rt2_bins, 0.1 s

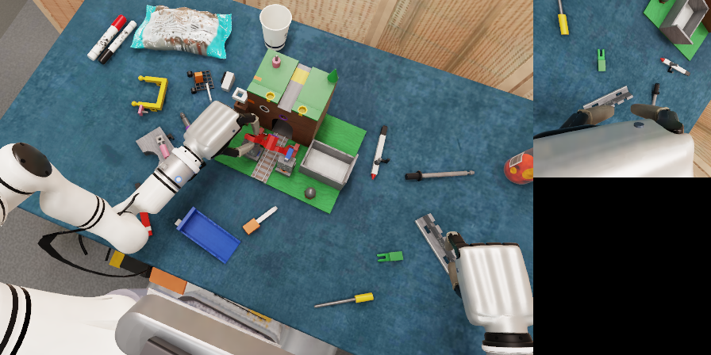R 292 -303 186, 32 19 -93, 79 48 38, 20, tips -4 75 124, -2 120 131, -9 86 77, -27 86 72, -46 90 69. L 397 93 86, 34 -66 -67, 87 -5 49, 15, tips -2 76 133, 0 116 139, 10 86 85, 28 87 81, 46 93 78. Camera 132 -46 767, 28 11 -95, 39 -92 0

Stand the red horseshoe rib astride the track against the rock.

0 128 128 128 128 128 128 184 128 128 128 128 128 128 128 128 128 128 128 128 128 128 128 128 128 128 128 128 128 194 128 128 128 128 128 128 128 128 128 128 128 128 128 128 128
